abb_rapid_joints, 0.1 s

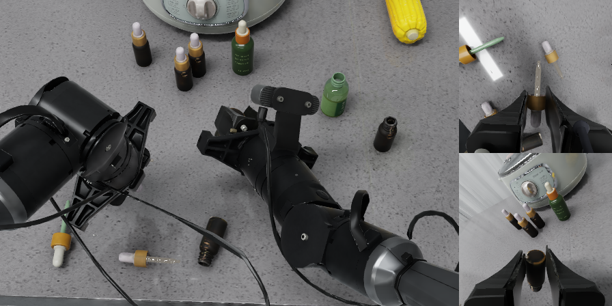R joints 39 103 -61 47 -23 -1, 420 4 85, 84 40 -37, 18 -84 -51, 22. L joints -32 97 -81 11 65 -99, 340 133 76, 28 4 -96, 85 -47 23, 19. Camera 11 -15 690, 51 4 -86, 3 -100 -2
T_ROB_R: MoveAbsJ [39.2,103.0,-60.5,47.1,-23.0,-1.1], vmax, fine, tool0;
T_ROB_R: g_MoveTo 22.0;
T_ROB_L: MoveAbsJ [-32.2,96.7,-81.2,10.5,64.9,-99.2], vmax, fine, tool0;
T_ROB_L: g_MoveTo 18.6;

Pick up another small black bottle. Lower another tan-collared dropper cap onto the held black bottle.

T_ROB_R: MoveAbsJ [37.9,105.5,-65.9,47.2,-13.5,8.9], vmax, fine, tool0;
T_ROB_R: g_MoveTo 11.7;
T_ROB_L: MoveAbsJ [-27.4,94.3,-82.1,1.8,64.2,-99.2], vmax, fine, tool0;
T_ROB_L: g_MoveTo 5.7;
